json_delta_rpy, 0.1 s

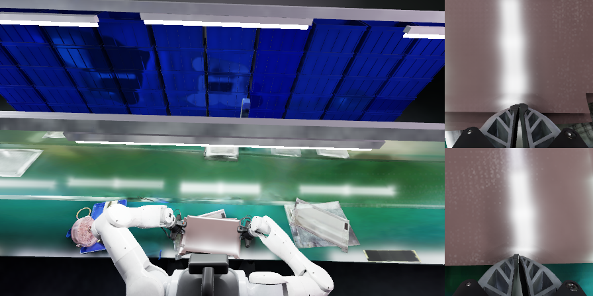R 311 -173 37, 4 36 -93, 100 -9 0, 0. L 340 193 28, -3 -36 -93, -100 8 0, 0. Camera -70 -26 1259, 68 -1 -73, 1 -100 3

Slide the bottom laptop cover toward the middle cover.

{"right": {"position": {"x": 1.9, "y": 1.2, "z": -0.1}, "rotation": {"roll": 0.0, "pitch": 0.0, "yaw": 0.3}}, "left": {"position": {"x": -0.8, "y": 1.5, "z": 0.1}, "rotation": {"roll": -0.2, "pitch": -0.1, "yaw": 0.6}}}
